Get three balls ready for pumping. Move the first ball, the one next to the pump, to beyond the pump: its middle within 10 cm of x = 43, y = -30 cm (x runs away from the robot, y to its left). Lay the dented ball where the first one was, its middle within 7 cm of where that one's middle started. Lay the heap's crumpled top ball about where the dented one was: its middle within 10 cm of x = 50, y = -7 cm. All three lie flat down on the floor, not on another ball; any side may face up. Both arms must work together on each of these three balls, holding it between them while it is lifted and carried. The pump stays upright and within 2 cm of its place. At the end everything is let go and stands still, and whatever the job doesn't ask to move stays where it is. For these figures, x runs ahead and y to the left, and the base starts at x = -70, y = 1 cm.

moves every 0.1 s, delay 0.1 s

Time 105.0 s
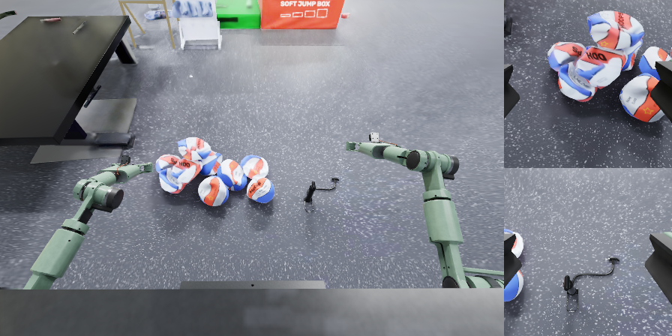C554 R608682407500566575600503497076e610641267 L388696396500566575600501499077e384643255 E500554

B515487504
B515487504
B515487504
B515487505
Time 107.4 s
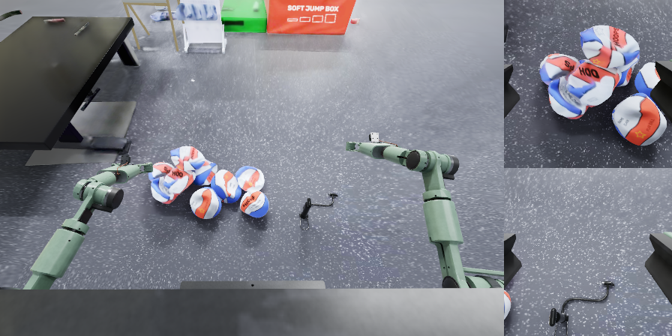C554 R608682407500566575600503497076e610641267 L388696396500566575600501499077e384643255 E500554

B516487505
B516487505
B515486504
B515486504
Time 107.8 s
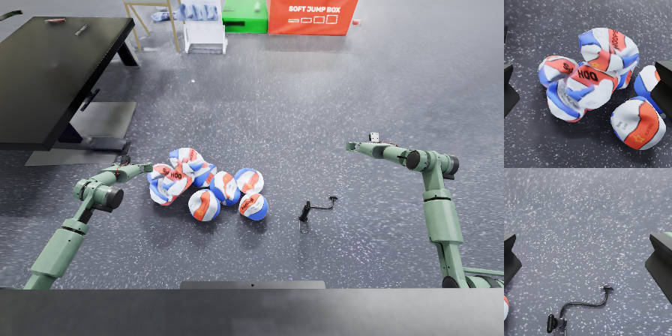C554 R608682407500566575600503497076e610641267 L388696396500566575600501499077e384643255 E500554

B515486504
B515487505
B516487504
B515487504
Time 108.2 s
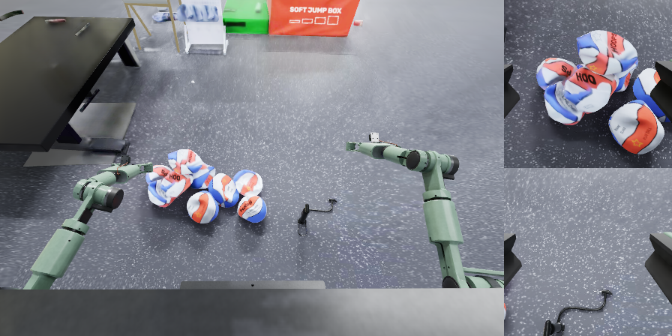C554 R608682407500566575600503497076e610641267 L388696396500566575600501499077e384643255 E500554

B515487504
B515487505
B515487505
B516487504
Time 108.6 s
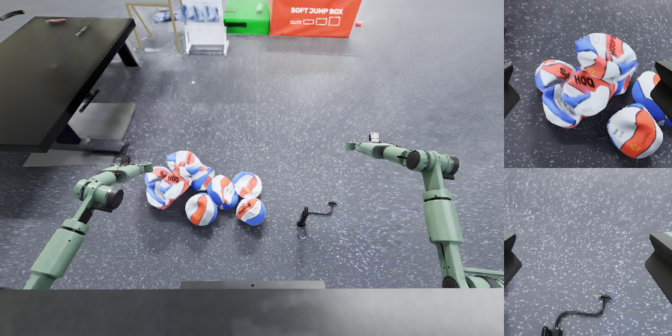C554 R608682407500566575600503497076e610641267 L388696396500566575600501499077e384643255 E500554

B516487504
B516487504
B515487505
B515487505
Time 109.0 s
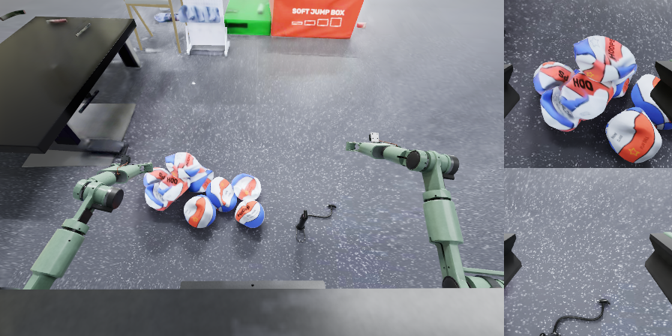C554 R608682407500566575600503497076e610641267 L388696396500566575600501499077e384643255 E500554

B515487504
B515487504
B515486504
B515486504
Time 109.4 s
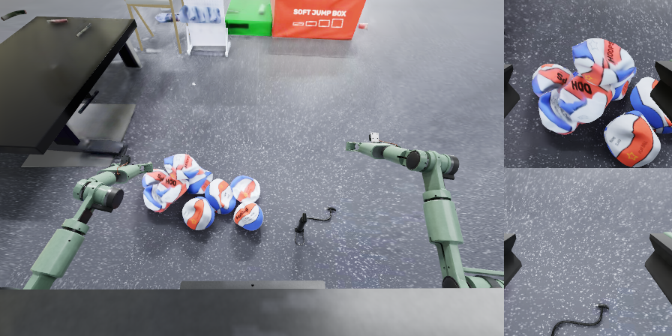C554 R608682407500566575600503497076e610641267 L388696396500566575600501499077e384643255 E500554

B515486505
B516487505
B516487504
B516487504
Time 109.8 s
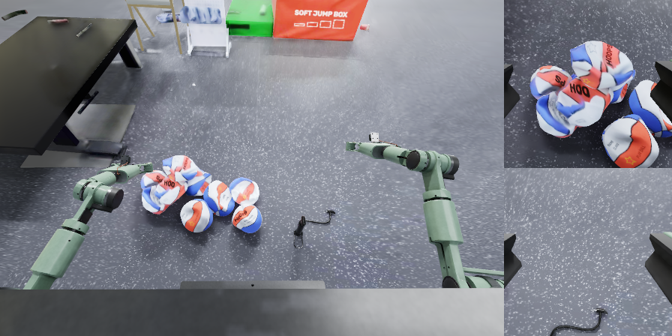C554 R608682407500566575600503497076e610641267 L388696396500566575600501499077e384643255 E500554

B515487504
B515487504
B515487504
B515487504
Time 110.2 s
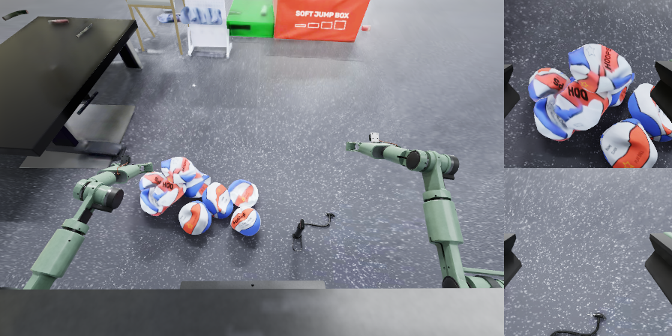C554 R608682407500566575600503497076e610641267 L388696397500566575600501499077e384643255 E500554

B515487505
B515487505
B515487504
B515487504
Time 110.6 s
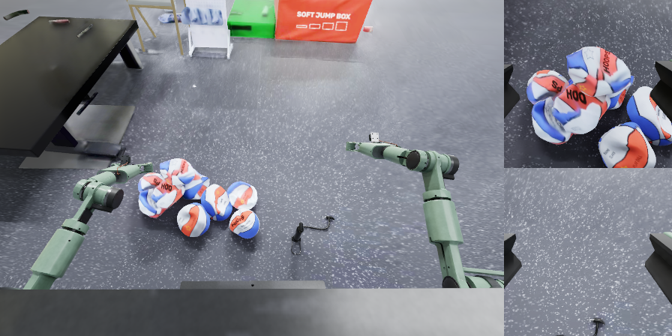C554 R608682407500566575600503497076e610641267 L388696397500566575600501499077e384643255 E500554

B515486504
B515486504
B515486505
B516487505
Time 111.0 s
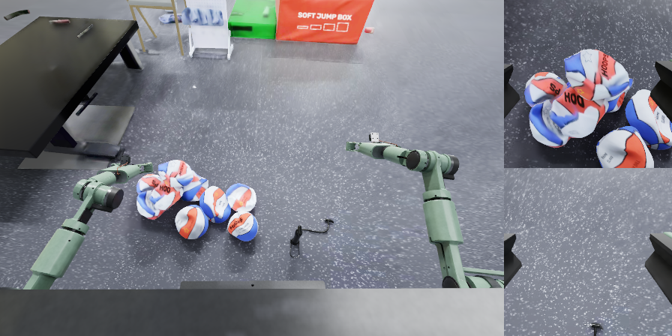C554 R608682407500566575600503497076e610641267 L388696397500566575600501499077e384643255 E500554

B516487504
B516487504
B515487504
B515487505
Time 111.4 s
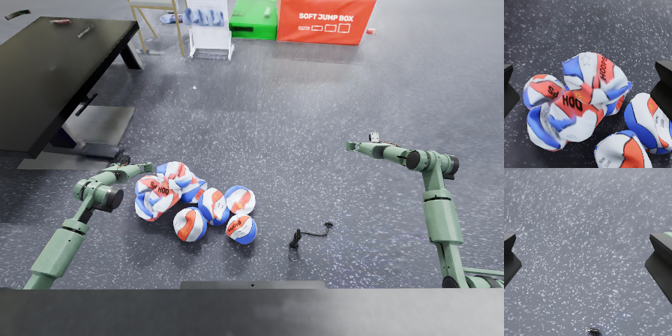C554 R608682407500566575600503497076e610641267 L388696397500566575600501499077e384643255 E500554

B515487505
B515487504
B515487504
B515487504
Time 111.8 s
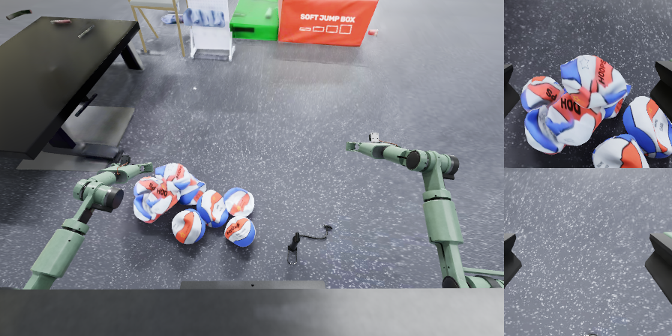C554 R608682407500566575600503497076e610641267 L388696397500566575600501499077e384643255 E500554

B515487504
B511490503
B508493502
B504495501
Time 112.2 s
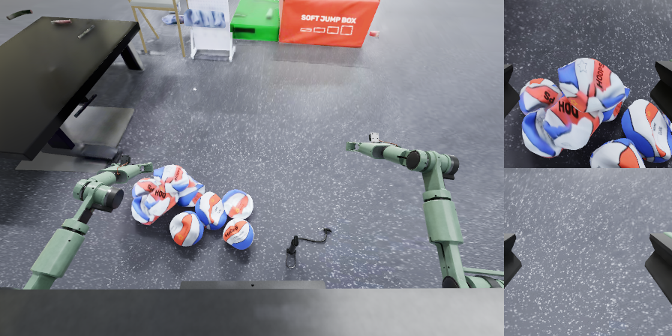C554 R608682407500566575600503497076e610641267 L388696397500566575600501499077e384643255 E500554

hold
hold
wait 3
R495500498500497499500 L504500497500501500500
R490500497500495498500 L508499496499503500500
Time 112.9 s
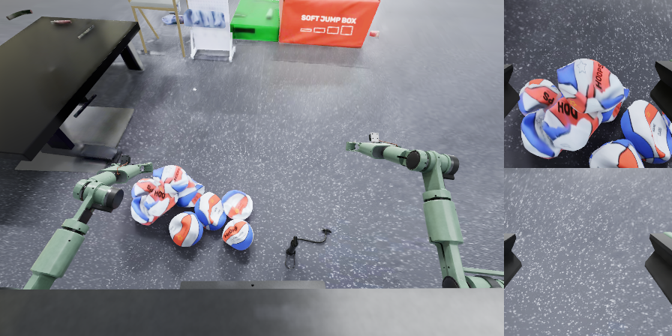C554 R607682407500566575600503498076e610641267 L388696396500566575600501499077e384643255 E500554

R481501494501490497500 L514499492499506501500
R472502491502486495500 L518498489499508502500
R468502489502484495495 L521499487498509501496e481496495
R466502489501483494495 L523498487498509501500e479496497
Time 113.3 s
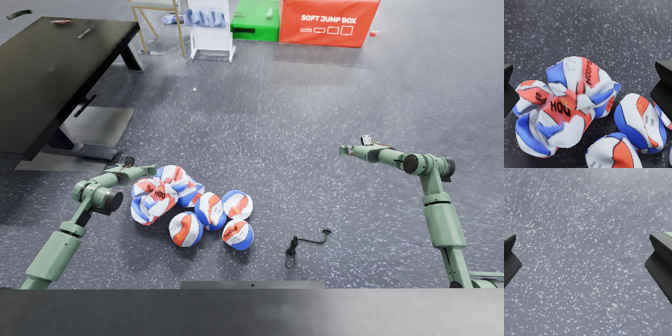C554 R597682405491565575599497514076e614641265 L395695393507567574599502489076e381642253 E500554

R466502488501483494494 L522498485498509502495
R465502488501483494500 L523498485498509502500
R466502489501483494500 L524499486497510502500
R466501489502483494500 L524499486497510502500
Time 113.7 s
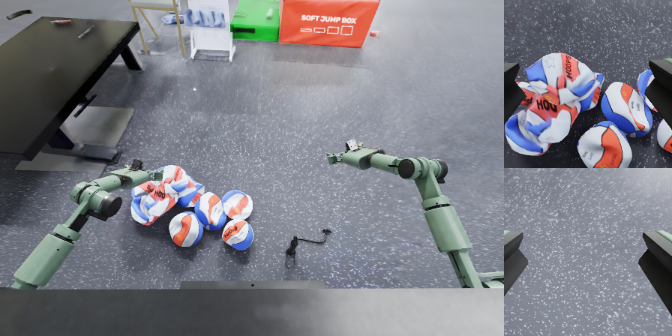C554 R583683400478566572591487539071e620640264 L405694387515569570597504476072e375641252 E500554

R465502489502483494500 L523498486498509501500
R465502489501483494500 L523498486498509501500
R465501489501483494500 L523498486498510501500
R465501489502482494500 L524498486498510501500
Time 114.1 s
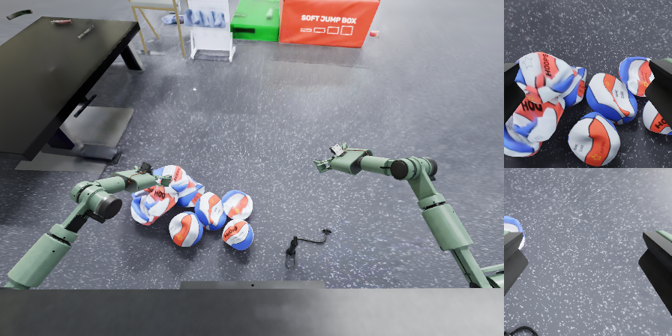C554 R567684395466567567577478560071e624639267 L415692381523572565592505462072e371640253 E500554

R465502489502482495495 L523498486498509502495
R465502489501483495495 L524498486498509502495
R465501489501483494494 L524498486498510502495
R465500489502483494500 L524497487498510501500
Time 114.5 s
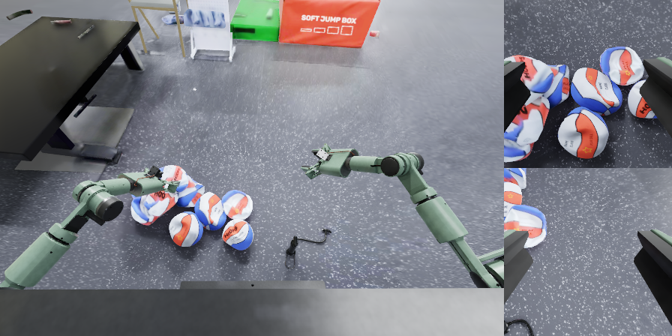C554 R552685390456569558556471578065e626638273 L425692375530575559586506449066e368639255 E500554

R465501489502483494500 L523497487498510501500
R465502489501483494500 L523498486498510502500
R465501489501482494500 L524498486498509502500
R465500489501482494500 L524497486498509501500
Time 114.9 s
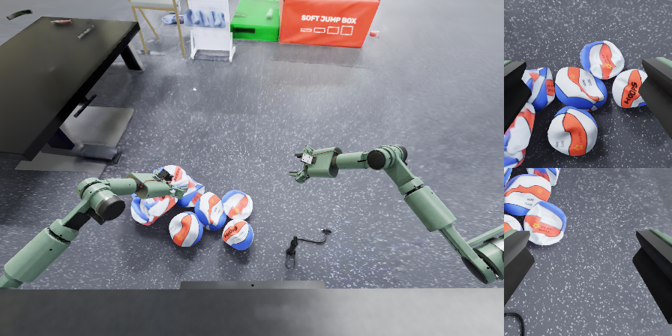C554 R538686385449572547531464588064e624635282 L435691369537577552577506437066e366638258 E500554

R464500489501483494495 L524497487498510501500
R464501489502483494495 L524497487498510501500
R464501489502483494495 L524497487498510502495
R464500489501483495500 L524497486498509502495
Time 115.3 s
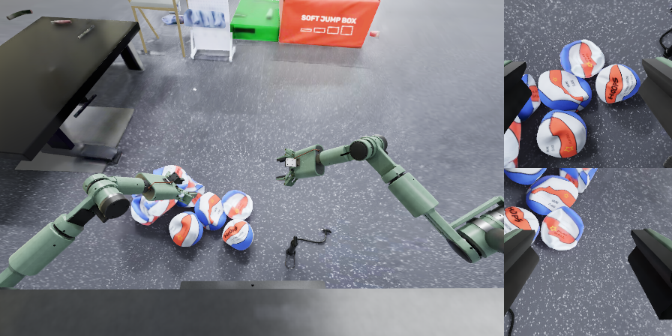C554 R523687380446576535503460592059e618633292 L445690363542579544567505426066e367638263 E500554

R466500490501484495500 L522497487498509501494
R468500490501485495500 L521498489498509501500
R476500492501489496500 L515498492499506501500
R484500495501492498500 L510498495500504501500
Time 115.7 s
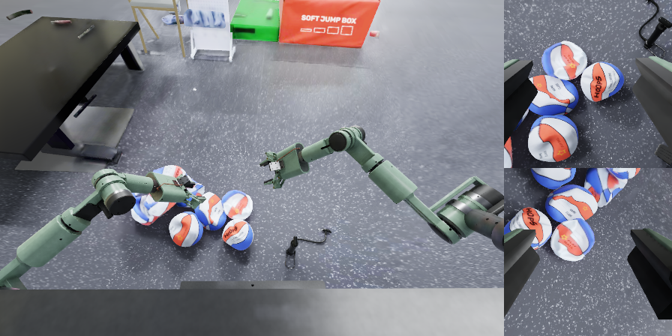C554 R510688376445580524479460589059e610629300 L454689358546581536557504418060e368637268 E500554

R492500498500496499500 L505500497
R498499500
hold
hold
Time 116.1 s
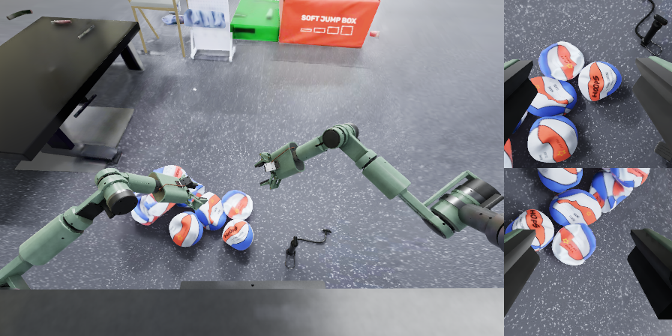C554 R507688375445581521474460588059e607629302 L455689357546582535555505417060e368638269 E500554

hold
R500507500e500507499 L500507500e500507501
R500514500e500514499 L500514500e500514501
R500518500e500518500 L500518500e500518500
R500518500e500518500 L500518500e500518500
R499518500e500518500 L500518500e500518500
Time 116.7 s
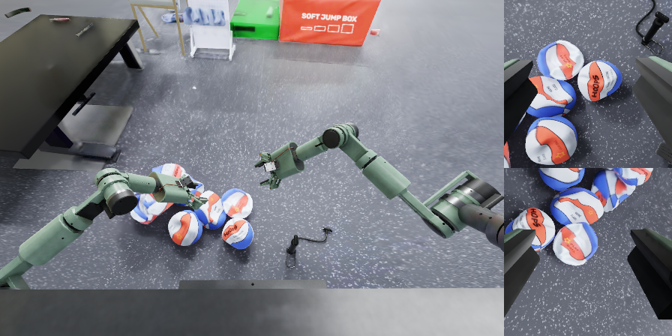C554 R507688375445581521474460588059e607628302 L455688357546582535555505417060e368637269 E500554

R500518500e500518500 L500518500e500518500
R500519500e501519499 L500518500e500518500
R500519500e501519500 L500518500e500518500
R500518500e501519500 L500518500e500518500
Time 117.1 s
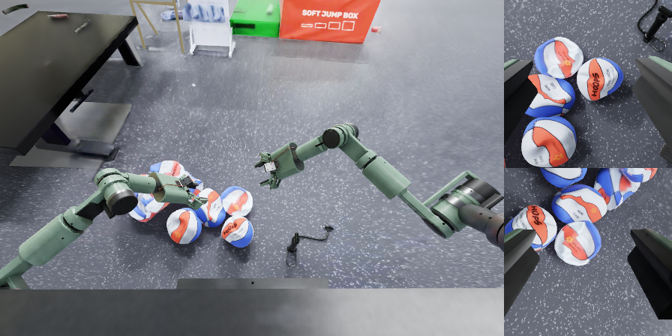C554 R507688375445581521474460588059e607628302 L455688357546582535555505417060e368637269 E500554

R500518500e500518499 L500518500e500518500
R500518500e500518499 L500518500e500518500
R500518500e501518500 L500518500e500518500
R500518500e501518500 L500519500e500518500
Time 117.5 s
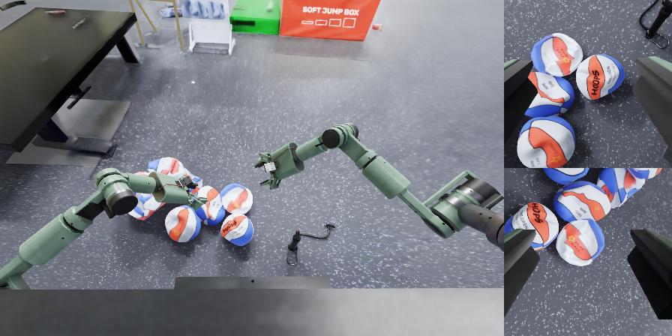C554 R507688375445581521474460588059e607628303 L455688357546582535555505417060e368637269 E500554

R500518500e500519499 L500519500e500518500
R500518500e500519499 L500518500e500518500
R500518500e501518500 L500518500e501518500
R500518500e501518500 L500518500e500518500
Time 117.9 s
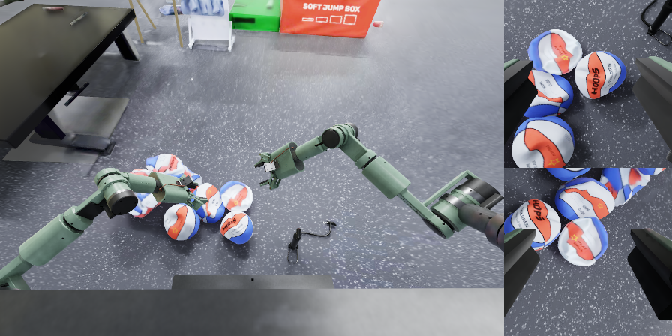C554 R507688375445581521474460588059e607628302 L455688357546582535555505417060e368637269 E500554

R500518500e500518500 L500518500e500518500
R500518500e500519500 L500518500e500518500
R500518500e500519500 L500518500e500518500
R500518500e500518500 L500519500e500518500
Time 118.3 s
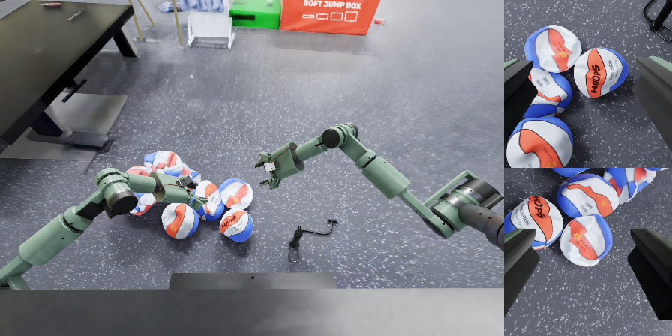C554 R507688375445581521474460588059e607628302 L455688357546582535555505417060e368637269 E500554

R500518500e501518500 L500518500e501518500
R500519500e500518500 L500518500e501518500
R500519500e500519500 L500518500e500518500
R500518500e500519500 L500518500e500518500
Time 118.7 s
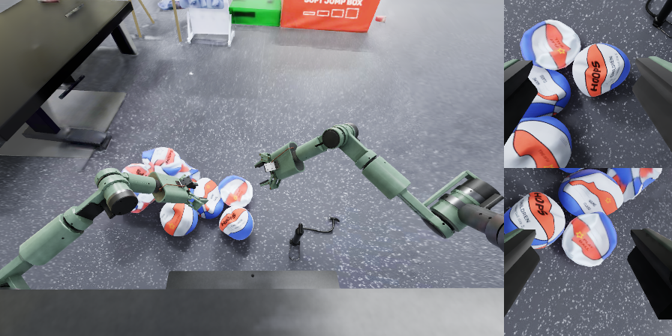C554 R507688375445581521474460588059e607628302 L455688357546582535555505416060e368637269 E500554

R500518500e500518500 L500519500e500518500
R500518501e500518500 L500519500e500518500
R500518500e500518500 L501518500e500518500
R500518500e501519500 L500518500e500518500
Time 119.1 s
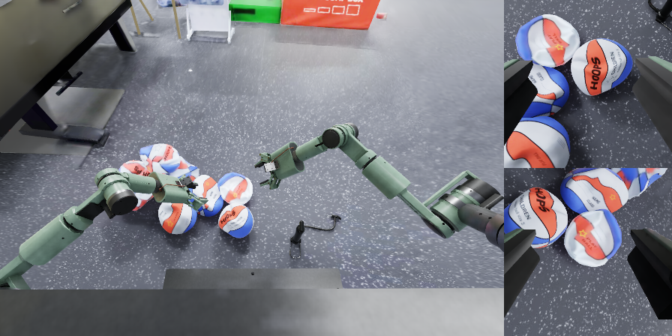C554 R507688375445581521474460588059e607628302 L455689357546582535555505417060e368637269 E500554

R500518500e501518500 L500518500e500518500
R500518500e500519499 L500518500e500518500
R500518500e500519499 L500518500e500518500
R500519500e501518500 L500518500e500518500
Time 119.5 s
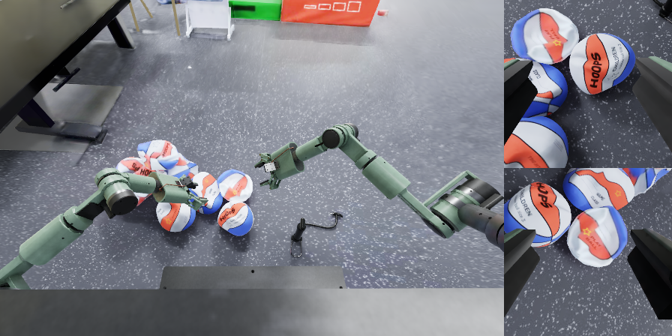C554 R507688375445581521474460588059e607628302 L455689357546582535555505417060e368637269 E500554

R500518500e501518500 L500518500e500518500
R500518500e500518500 L500518500e500518500
R500518500e500519499 L500518500e500518500
R500518500e500519500 L500518500e500518500
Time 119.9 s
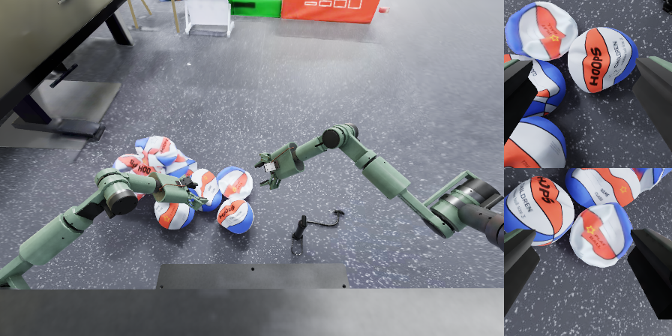C554 R507688375445581521474460588059e607628302 L455688357546582535555505417060e368637269 E500554

R500519500e501518500 L500519500e500518500
R500518500e501518500 L500519500e500518500
R500518500e500518500 L500518500e500518500
R500518500e500519499 L500518500e500518500
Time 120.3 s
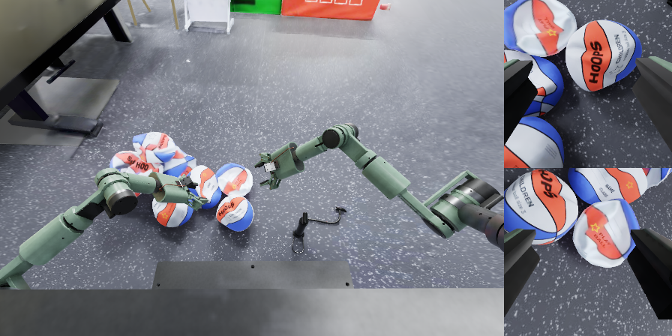C554 R507688375445581521474460588059e607628302 L455688357546582535555505416060e368637269 E500554

R500518500e500518500 L500518500e500518500
R500518500e501518500 L500518500e500518500
R500518500e500518500 L500519500e500518500
R500518501e500519500 L500519500e500519500
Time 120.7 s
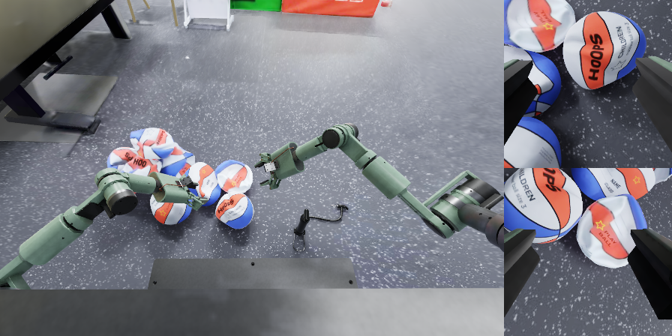C554 R507688375445581521474460588059e607628302 L455688357546582535555505416060e368637269 E500554

R500518501e500518500 L500518500e500519500
R500518500e500518499 L500518500e500518500
R500518500e501518499 L500518500e500518500
R500518500e501518500 L500518500e500518500
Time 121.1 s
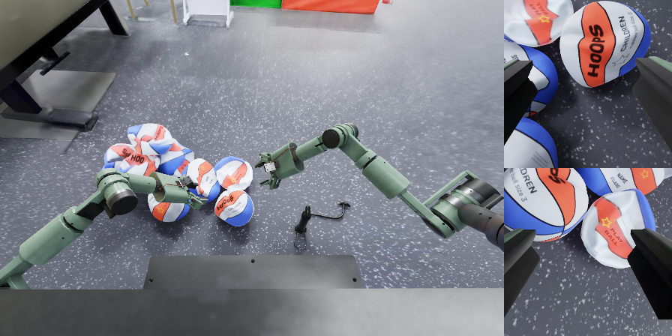C554 R507688375445581521474460588059e607628302 L455688357546582535555505416060e368637269 E500554

R500518500e501518500 L500518500e500518500
R500518500e500518499 L500518500e500518500
R500518500e500519499 L500518500e500518500
R500518500e500519500 L500518500e500518500
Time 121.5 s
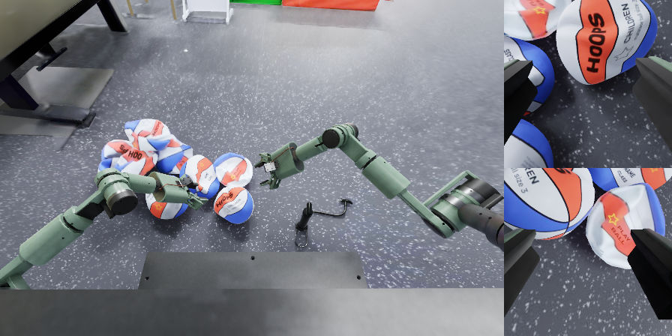C554 R507688375445581521474460588059e607628303 L455688357546582535555505417060e368637269 E500554

R500519500e501518500 L500519500e500518500
R500519500e501518500 L500519500e500518500
R500512500e500512499 L500512500e501512500
R500506500e500507499 L500506500e500506500
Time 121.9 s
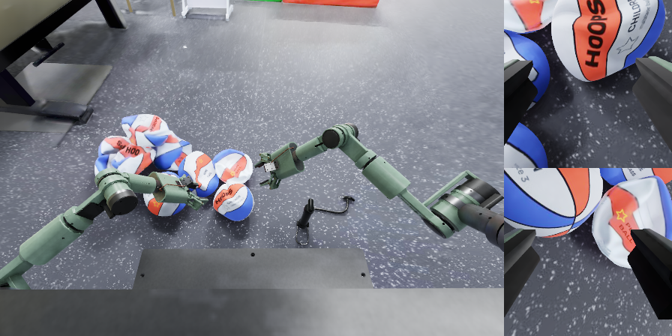C554 R507688375445581521474460588059e607628303 L455689357546582535555505417060e368637269 E500554

R500503500e501504500 L500503500e500504500
R500503500e501504500 L500503500e500505500
R500503500e501505500 L500503500e500505501
R500503500e501506501 L500503500e499506501
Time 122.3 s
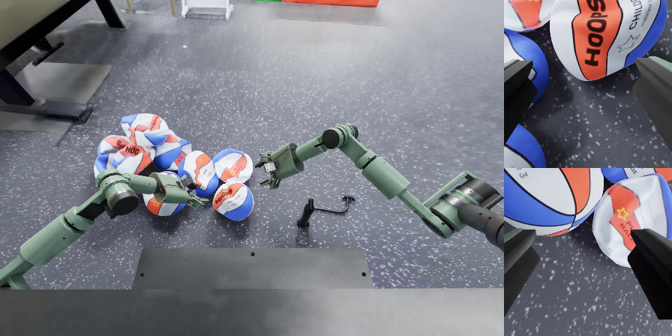C554 R507688375445581521474460588059e607628302 L456689357546582535555505416060e369637269 E500554

R500503500e501505500 L500503500e500505501
R500503500e501504500 L500503500e500504500
R500503500e501505500 L500503500e500505501
R500503500e501506500 L500503500e499506501
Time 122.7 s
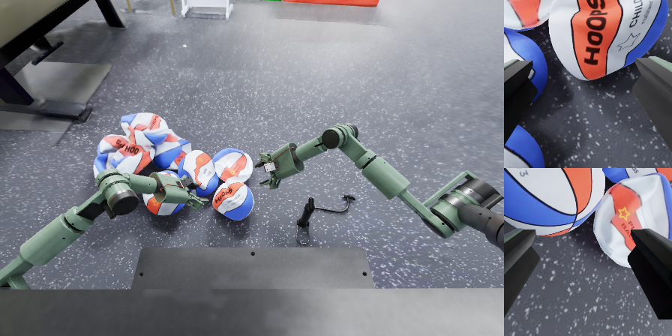C554 R507688375445581521474460588059e607628302 L456689357546582535555505416060e369637269 E500554

R500504500e501505500 L500504499e500504500
R500503500e501503500 L500503500e500503500
R500503500e501504500 L500503500e500504501
R500503500e501505500 L500503500e500505501
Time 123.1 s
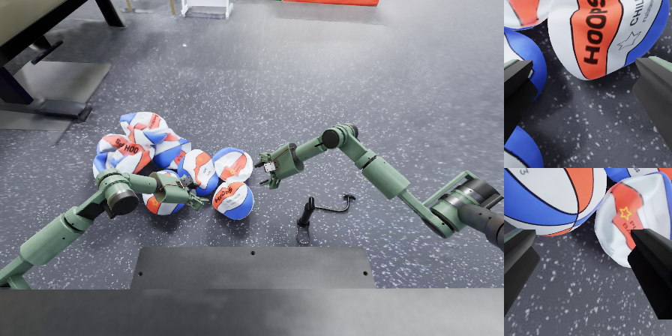C554 R507688375445581521474460588059e607628302 L456689357546582535555505416060e369637269 E500554

R500503501e501506501 L500503500e500506501
R500503500e501504500 L500503500e500504500
Re501502500 Le500501500
Re501502500 Le500501501
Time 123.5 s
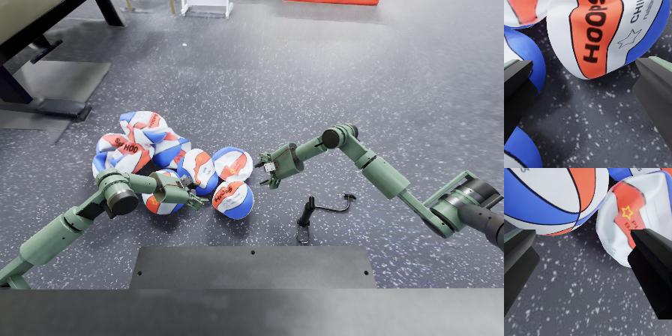C554 R507688375445581521474460588059e607628302 L456689357546582535555505416060e369637269 E500554

Re500502500 Le500501501
Re500502500 Le500501500
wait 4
R500506501 L500507500
R500512500 L500514500
R499523500 L501525501
R498531499501500500500 L502534501
R497536499 L502540500
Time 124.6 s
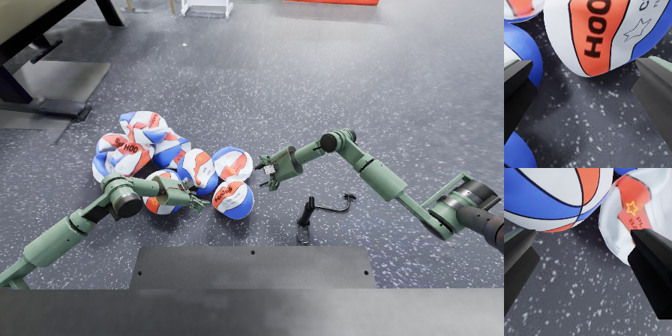C554 R507694376445581521474459588059e605629301 L456696357546581535555505417060e369638268 E500554

R497539498 L502543501
R497539498 L502543501
R497537499501500500500 L502542501
R497531499 L502535500499500499500
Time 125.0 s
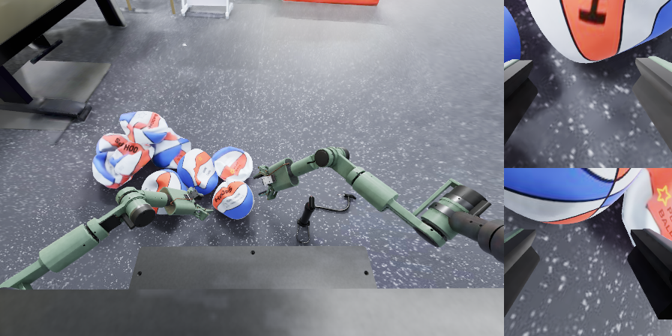C554 R506710376445581522474458587059e601631298 L456714358546582535555505417060e372639266 E500554

R498527498 L502529501
R498520499 L502521502
R498514499 L502516500
R499508499 L501508500
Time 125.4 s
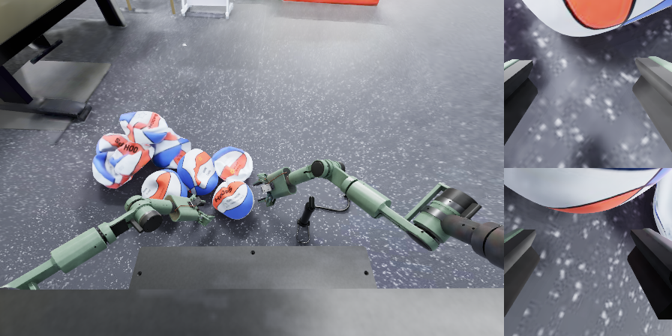C554 R505721375445581522474458587059e597632297 L457725358546582534555504417060e374639266 E500554

R500502500 L500503500
hold
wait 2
R495501498 L505500502
R490501496 L510500504501501500500
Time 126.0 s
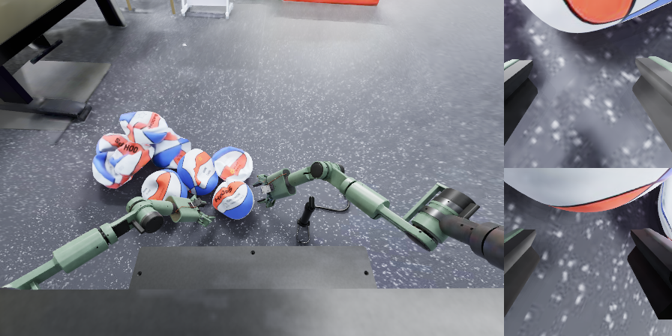C554 R505722375445581522474458587059e596632297 L457727358547582534555504417060e375639267 E500554

R486501494 L514500505
R486501494500499500500 L514500505
R486500495 L514500505
R487500496 L513500505
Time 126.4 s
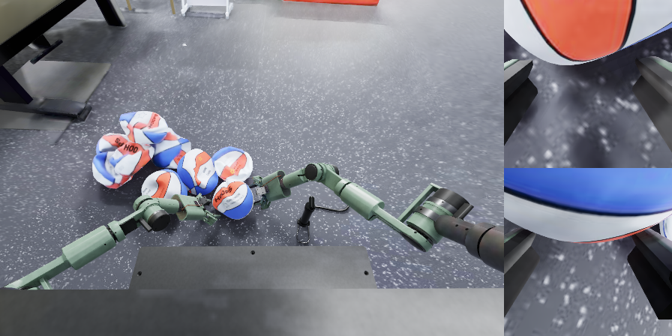C554 R500722373445581522474458587059e593631296 L463726360547581535554504416060e379640269 E500554

R489498496 L511498504
R490497496 L509496503
R493493497 L507492503
R496490498 L507489502
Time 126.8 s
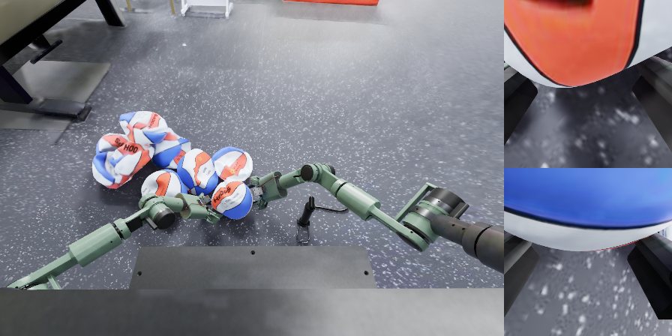C554 R498722373446581523475459587059e592631297 L464727361545583534555504417060e382640271 E500554

R502480501 L512478505
R508472504 L516470508
R510476506 L518473509
R510484505 L518481509
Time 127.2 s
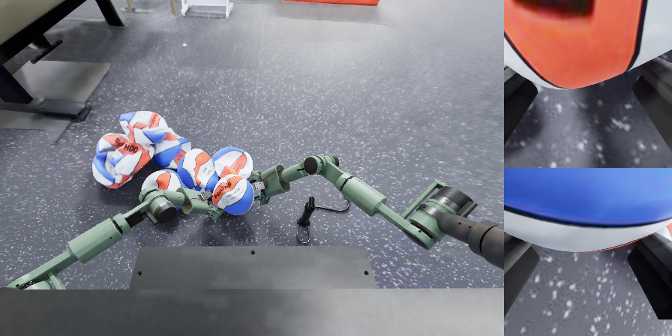C554 R500713374446581523474459587059e596631298 L466719362544583534556504417060e383640272 E500554

R504492502 L513489506
R500497499 L508494503
R497499498 L505497501
R497499498 L505497501
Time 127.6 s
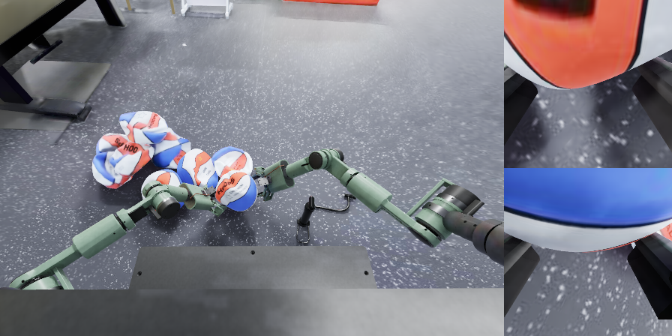C554 R503710376446581523474458587059e599631299 L469716364544583534556504417060e385639274 E500554

R497499498 L505497501
R497499498 L505497501
R496499498 L505497501
R497499497 L505497501
R497499497 L505497501
R497500498 L505497501
R497499498 L505497501
R496499498 L505497501
R496499498 L505497501
R497499498 L505497501 B505498495
R497499498 L505497501 B509497490
R497499497 L505498501 B513495484
R497499497 L505497501 B515494482
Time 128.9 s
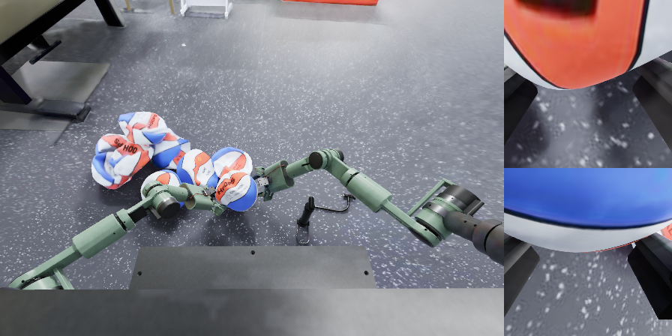C554 R503710376446581523474458587059e599631299 L469716364544583534556504417060e385639274 E500554

R496499498 L505497502 B515493480
R496499498 L505497501 B515493478
R497500498 L505497501 B515494477
R497500498 L505497501 B516494473
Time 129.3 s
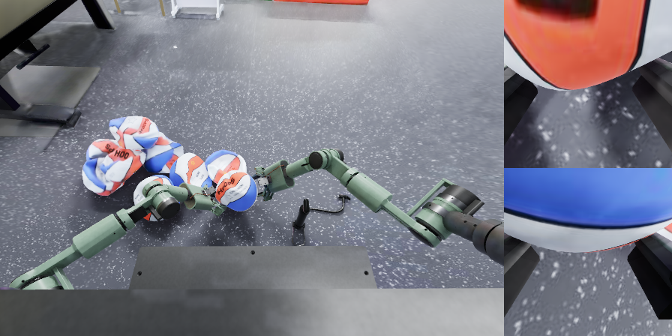C554 R503710376446581523474458587059e599631298 L469716364544583534556504417060e385639274 E500554

R497499498 L505497501 B517495470
R497499498 L505497501 B514497472
R497499498 L505497501 B514497472
R497499497 L505497502 B513496473
